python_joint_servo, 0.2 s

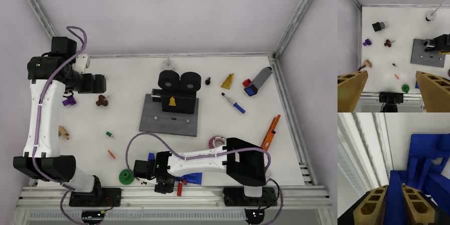R joints 82 107 72 -55 0 1, 43 23 42, -1 0 -100, 99 -15 -1, 18. L joints -2 88 111 -88 -1 -2, 316 297 315, 41 0 -91, 1 -100 0, 93. Camera -159 -4 966, 49 2 -87, 0 -100 -2
right.servo_j([1.431, 1.866, 1.260, -0.968, -0.002, 0.017])
right.gripper.move(0.018)
left.servo_j([-0.039, 1.532, 1.933, -1.535, -0.012, -0.032])
left.gripper.move(0.093)

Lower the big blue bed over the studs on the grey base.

right.servo_j([1.429, 1.859, 1.290, -1.038, -0.003, 0.015])
right.gripper.move(0.000)
